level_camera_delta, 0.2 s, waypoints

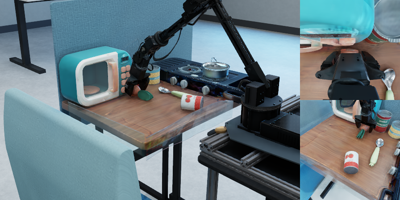R -50 443 1196, -27 93 26, 70 0 72, 51. Camera 464, 0 37 93, 100 0 0

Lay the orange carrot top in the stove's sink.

R500500500500500500496
